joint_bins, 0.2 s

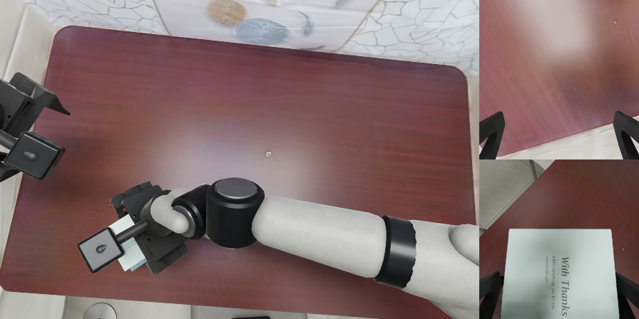R joints -48 2 -80 -79 14 17 -48, 304 226 102, -34 58 -74, 86 50 -1, 89. L joints -31 67 -24 -91 -17 -31 -77, 470 341 183, 4 -15 -99, -82 56 -12, 89. Camera 347 67 590, 17 -5 -98, -6 -100 4

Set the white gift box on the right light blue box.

117 138 132 112 136 134 125 255 128 128 128 128 128 128 128 255
